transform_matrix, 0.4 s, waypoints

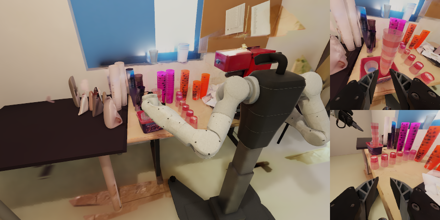R 259 -11 155, 38 82 -43, 91 -41 3, 28. L 264 538 240, 81 -16 -56, -11 -99 12, 28. Camera -604 646 788, 82 -17 -54, -21 -98 0
right matrix: 0.154 0.911 0.382 0.259 0.402 -0.411 0.818 -0.011 0.903 0.028 -0.430 0.155; gripper: 0.028
left matrix: 0.572 -0.107 0.813 0.264 0.040 -0.987 -0.158 0.538 0.819 0.123 -0.560 0.240; gripper: 0.028

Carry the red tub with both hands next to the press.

right matrix: 0.033 0.973 0.230 0.295 0.488 -0.217 0.845 0.155 0.872 0.084 -0.482 0.163
left matrix: 0.705 0.048 0.708 0.269 0.132 -0.989 -0.065 0.590 0.697 0.139 -0.704 0.213
